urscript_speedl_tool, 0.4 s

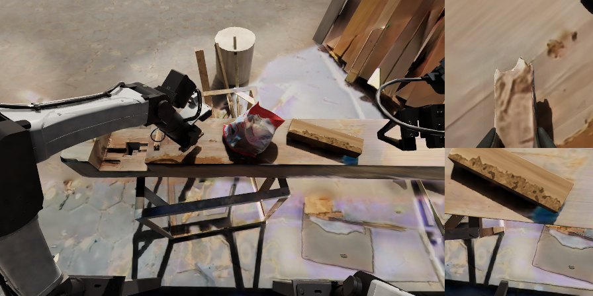R 351 337 229, -8 89 45, 99 4 10, 98. L -98 539 346, 22 94 24, 77 -2 -64, 21. Camera 585, -1 86 50, 100 1 0

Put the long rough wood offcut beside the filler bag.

speedl(in_tool([-0.025, 0.084, 0.119, 0.25, 0.07, -0.35]), a=5) # right
rq_move(0) # right
speedl(in_tool([0.024, 0.020, 0.015, 0.25, 0.02, -0.66]), a=5) # left
rq_move(255) # left
